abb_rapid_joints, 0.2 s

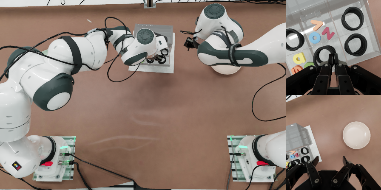R joints 19 8 13 -126 -15 138 68, 492 -245 169, 15 -8 -99, -43 -90 1, 88. L joints -43 38 -4 -98 18 150 -36, 512 -11 81, 27 -12 -96, -43 -90 -1, 7. Camera -44 20 1046, 32 3 -95, 0 -100 -3
T_ROB_R: MoveAbsJ [18.7,8.1,13.4,-126.0,-14.8,137.7,67.8], vmax, fine, tool0;
T_ROB_R: g_MoveTo 88.4;
T_ROB_L: MoveAbsJ [-42.8,38.2,-4.1,-97.8,17.9,150.0,-36.5], vmax, fine, tool0;
T_ROB_L: g_MoveTo 6.9;

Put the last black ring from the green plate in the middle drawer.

T_ROB_R: g_MoveTo 88.6;
T_ROB_L: MoveAbsJ [-42.7,39.2,-4.0,-97.4,18.0,151.1,-36.4], vmax, fine, tool0;
T_ROB_L: g_MoveTo 0.1;
